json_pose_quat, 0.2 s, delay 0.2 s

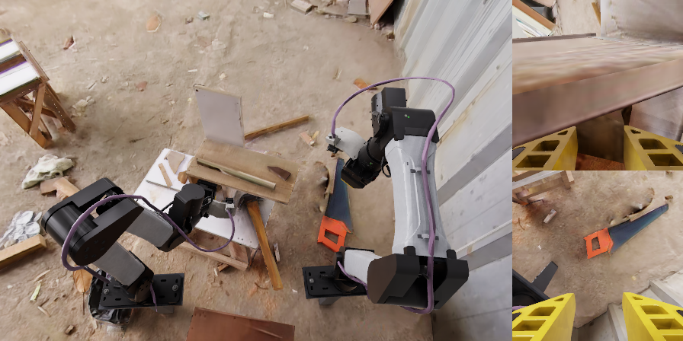R 199 -277 510, 24 7 -97, 74 -66 13, 35. L 280 84 323, 82 -34 -46, -43 17 -89, 31. Camera -174 -24 1132, 53 -3 -85, -5 -100 0
{"right": {"position": [0.199, -0.277, 0.510], "rotation": [0.016, 0.903, 0.411, 0.124], "gripper": 0.035}, "left": {"position": [0.280, 0.084, 0.323], "rotation": [0.288, -0.476, 0.710, -0.432], "gripper": 0.031}}

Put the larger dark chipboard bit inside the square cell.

{"left": {"gripper": 0.046}}
